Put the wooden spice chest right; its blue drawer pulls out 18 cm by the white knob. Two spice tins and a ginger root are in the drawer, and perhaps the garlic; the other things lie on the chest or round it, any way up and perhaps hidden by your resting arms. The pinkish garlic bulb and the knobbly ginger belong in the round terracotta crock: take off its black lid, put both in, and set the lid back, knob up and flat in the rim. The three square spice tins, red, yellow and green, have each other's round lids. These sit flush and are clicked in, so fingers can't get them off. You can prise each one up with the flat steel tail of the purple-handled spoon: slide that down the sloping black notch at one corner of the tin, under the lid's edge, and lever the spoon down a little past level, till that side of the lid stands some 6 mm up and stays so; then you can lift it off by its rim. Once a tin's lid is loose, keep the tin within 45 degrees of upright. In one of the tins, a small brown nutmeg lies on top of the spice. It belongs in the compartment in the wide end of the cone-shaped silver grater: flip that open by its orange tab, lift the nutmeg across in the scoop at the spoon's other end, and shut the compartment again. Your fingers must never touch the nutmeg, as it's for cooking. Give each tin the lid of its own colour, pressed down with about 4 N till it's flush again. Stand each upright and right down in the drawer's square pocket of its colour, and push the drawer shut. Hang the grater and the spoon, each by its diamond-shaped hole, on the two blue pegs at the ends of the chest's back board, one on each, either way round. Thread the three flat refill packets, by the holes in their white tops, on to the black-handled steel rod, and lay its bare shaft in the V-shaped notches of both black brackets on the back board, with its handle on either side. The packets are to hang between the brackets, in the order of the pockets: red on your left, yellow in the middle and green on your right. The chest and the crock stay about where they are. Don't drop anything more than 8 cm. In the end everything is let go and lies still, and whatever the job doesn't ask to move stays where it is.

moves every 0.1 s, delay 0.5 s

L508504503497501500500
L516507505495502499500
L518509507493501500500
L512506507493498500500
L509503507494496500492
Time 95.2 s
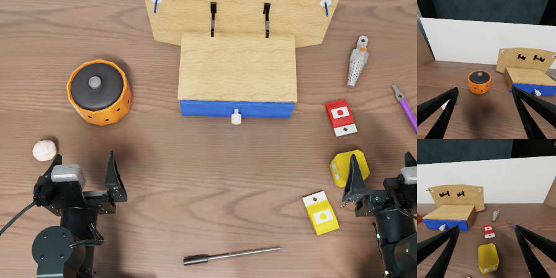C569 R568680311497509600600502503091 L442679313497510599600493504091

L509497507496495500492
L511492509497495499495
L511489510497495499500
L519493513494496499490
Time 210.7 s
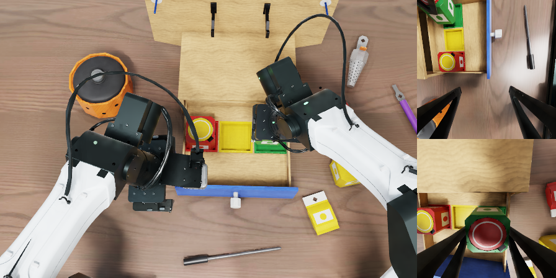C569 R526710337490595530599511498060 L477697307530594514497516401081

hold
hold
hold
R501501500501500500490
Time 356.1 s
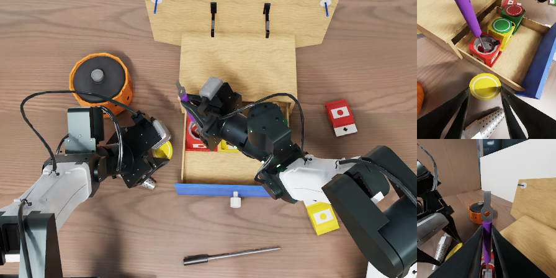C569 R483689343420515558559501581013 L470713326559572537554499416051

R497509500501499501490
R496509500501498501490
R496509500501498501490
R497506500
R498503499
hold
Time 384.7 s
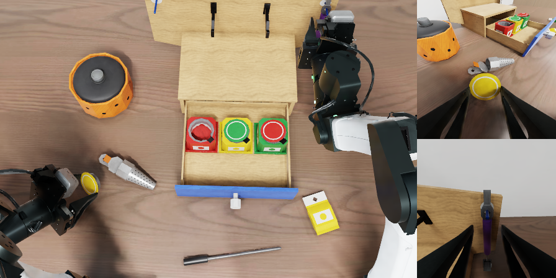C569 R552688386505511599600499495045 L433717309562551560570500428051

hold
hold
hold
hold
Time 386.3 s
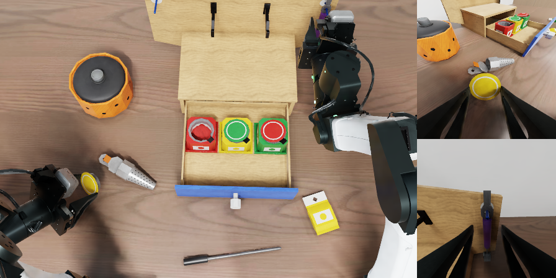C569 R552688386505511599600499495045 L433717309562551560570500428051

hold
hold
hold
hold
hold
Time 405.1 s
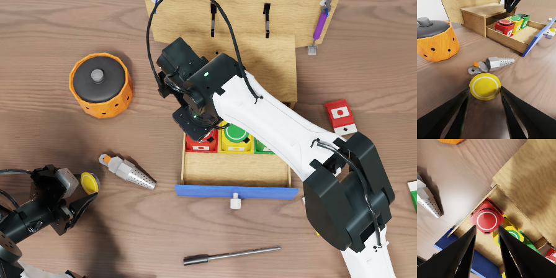C569 R489705337490598515573497568032 L433717309562551560570500428051

R500503500
R502512498498500498500
R502518498497500497500
R503522497496500496500
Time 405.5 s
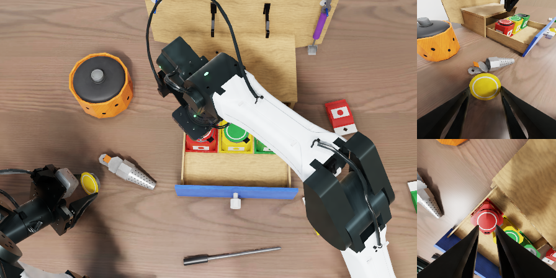C569 R489704338489598516573497568027 L433717309562551560570500428051

R503526497495500496500
R503523497496500496500
R503520497496500497500
R503519497497500497500
R503519497496500497500
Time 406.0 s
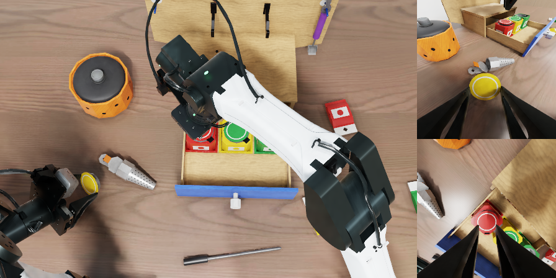C569 R489704338489598516573497568027 L433717309562551560570500428051

R503520497496500497500
R503519497496500497500
R503517497497500497500
R503518497497500497500
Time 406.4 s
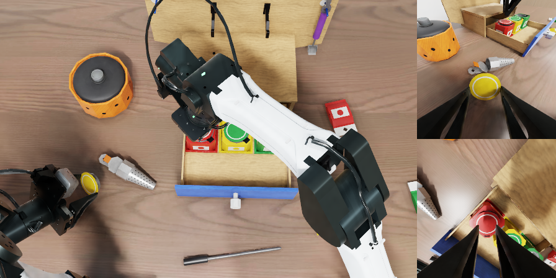C569 R489707338491599514573497568027 L433717309562551560570500428051

R503519497496500497500
R503519497496500497500
R503517497497500497500
R502514498497500498500
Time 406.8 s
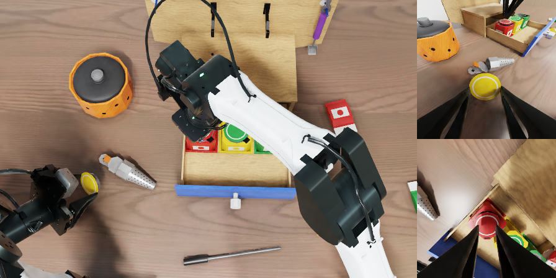C569 R489709337492599513573497568027 L433717309562551560570500428051

R502512498498500498500
R502512498498500498500
R502512498498500498500
R502511498
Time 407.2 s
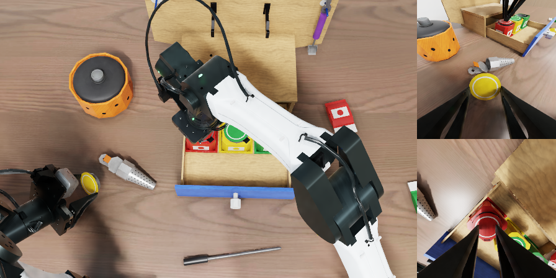C569 R489711337493599512573497568027 L433717309562551560570500428051

R502510498
R502510498
R502507498
R502504498
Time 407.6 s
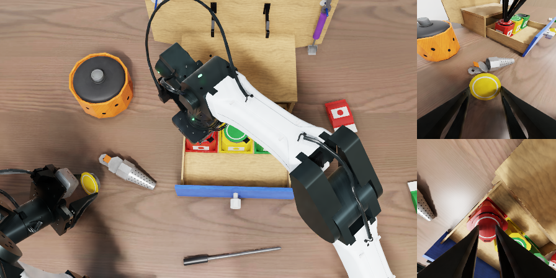C569 R489711337493599511573497568027 L433717309562551560570500428051

R502504498
R502504498
R502504498
R502504498
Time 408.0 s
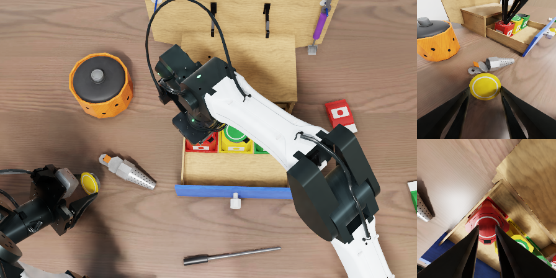C569 R490713337494599510573497568027 L433717309562551560570500428051

R502504498
R502504498
R502504498
R502504498
R502504498
R501498499500500500500
R501493500501500501500
R500484501503500503500
R499476501504500504500
R498468502506500505500
R497460504507500507500
R497456503508500507500
R498456503508500507500
R498462502507500506500
R499469502505500505500
R500474501505500504500
R499475501505500504500
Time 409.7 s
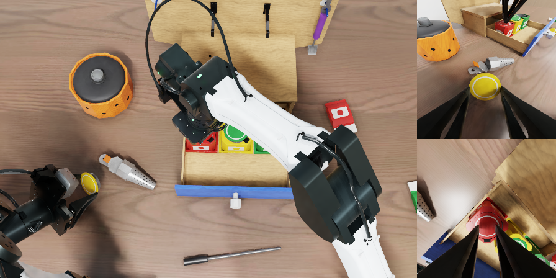C569 R489711337493599512573497568027 L433717309562551560570500428051

R500475501504500504500
R500475501504500504500
R500477501504500504500
R500485500503500502500
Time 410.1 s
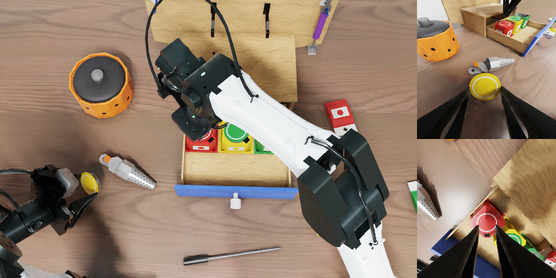C569 R489707338491599514573497568027 L433717309562551560570500428051

R501495500
R501503499
R501505499
R501504499
R501504499
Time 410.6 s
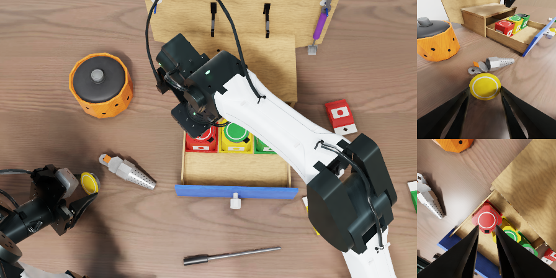C569 R488701338487598518573497568027 L433717309562551560570500428051

R501504499
R501504499
R501504499
R500503500
R500503500
R500502500
R515507499497500499509
R531513498494501498509
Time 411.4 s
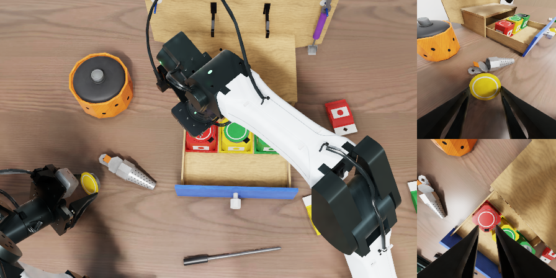C569 R489700338487597519573497568027 L433717309562551560570500428051

R546511496494500498524
R550498497496498500520
R536490496499496503521
R523491496500494504512
R507498498501494505505
R497503500502494505500
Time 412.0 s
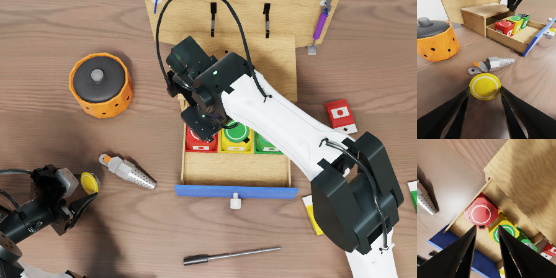C569 R499708337494599512576497565045 L433717309562551560570500428051

R494499501502496505500
R494495500501497505500
R495492500501497504500
R495492500501498504500
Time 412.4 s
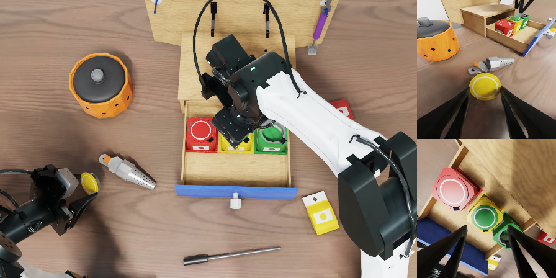C569 R510707336495599510575497566066 L433717309562551560570500428051

R495492500501498504500
R495492500501498504500
R496492500501498504500
R497494500501499503500
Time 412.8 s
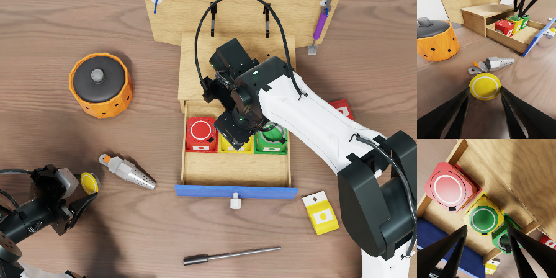C569 R510710336494599511574497568066 L433717309562551560570500428051

R499496500
hold
hold
hold
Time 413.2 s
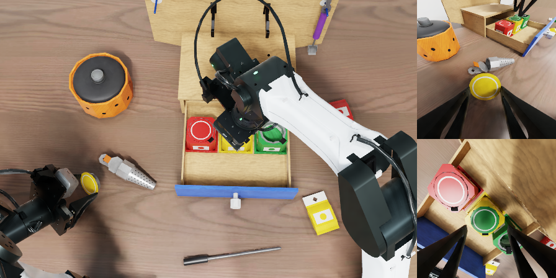C569 R510709336492599511573499569066 L433717309562551560570500428051

hold
hold
R500505499
R501508498
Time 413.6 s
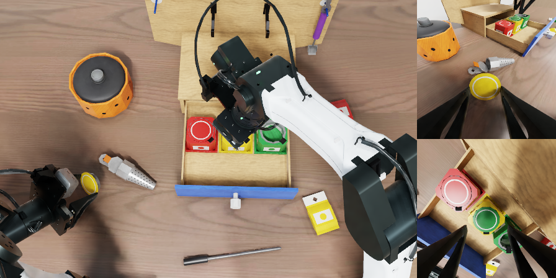C569 R509708336490599511572500569066 L433717309562551560570500428051

R501509497
R501508498
R499507499500500501500
R499506499
R498506500500499501500
R497505502501499502500
R497504502
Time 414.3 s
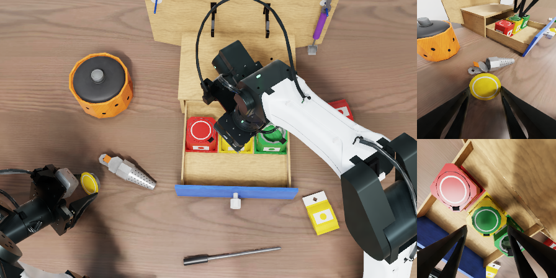C569 R510710335490599511572500569066 L433717309562551560570500428051

R499503500
R500502500
hold
hold
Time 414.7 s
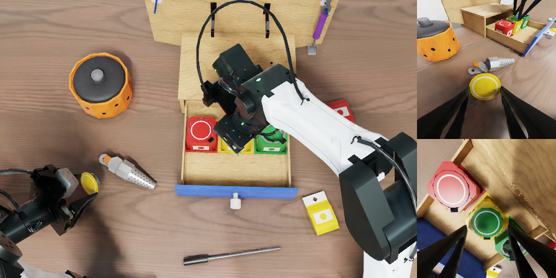C569 R509712336488599512572500569066 L433717309562551560570500428051

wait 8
R500501499500500500495
R500501499500500500495
R500501499500500500492
R500501499500500499492
R500501498499500499492
R500501498499500500492
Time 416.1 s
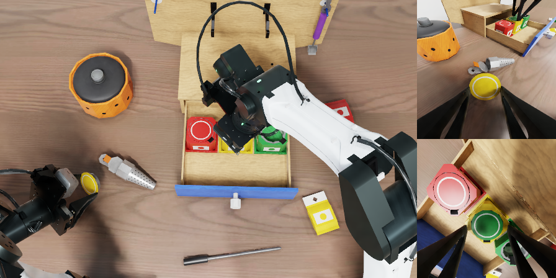C569 R509712336487598513572501570064 L433717309562551560570500428051

R500501499500500499492
R500501499500500499492
R501501499500500499495
R501501500500500499495
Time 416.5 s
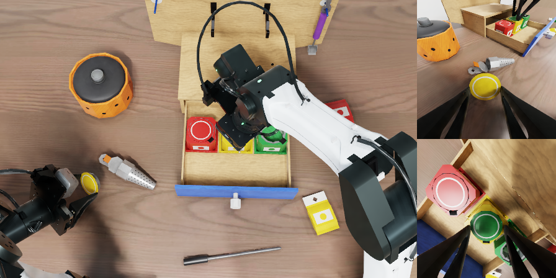C569 R509712336487598513572501570053 L433717309562551560570500428051

R501501500500500499506
hold
hold
hold
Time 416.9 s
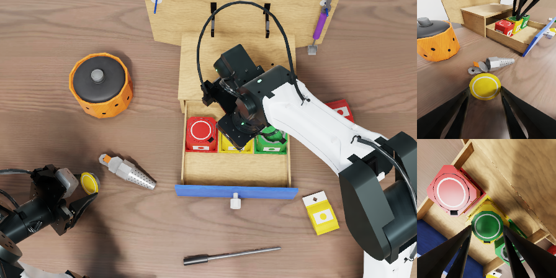C569 R509712336487598513572501570051 L433717309562551560570500428051

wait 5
R498491503502500501500
R496481506504500502500
R498478503504501503500
R500476501504501503500
R506470503505504503500
R511466506506507503500
R527472505507514504500
R544480505506521505500
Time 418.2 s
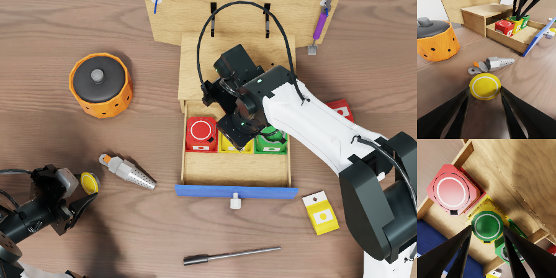C569 R509712336487598512572501570051 L433717309562551560570500428051

R548491504505522505500
R542498504504520504500
R523504503504513504500
R510507504504508503500
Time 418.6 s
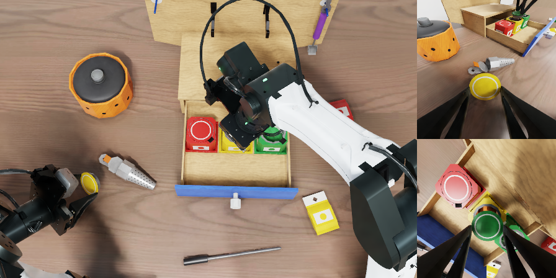C569 R512707334487598514574500567051 L433717309562551560570500428051

R501501505504504503500
R500495505504503503500
R500493506504502502500
R500492505503502502500
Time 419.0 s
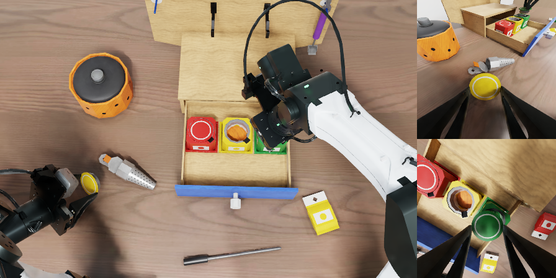C569 R527708334488598519586500551051 L433717309562551560570500428051

R500492505503502502500
R500492505503502502500
R500492505503502502500
R500494503502502502500
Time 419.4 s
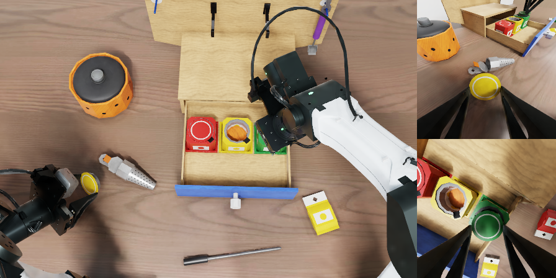C569 R527710334488597520587501550051 L433717309562551560570500428051

R500496502
hold
hold
hold
hold
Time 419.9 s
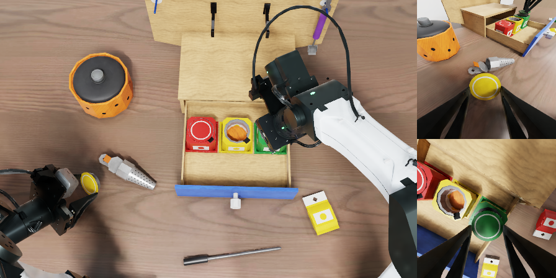C569 R528709335487597522588501548051 L433717309562551560570500428051

R500503499
R500506498
R501507497
R500506497
R499506498500499501500
R498505500
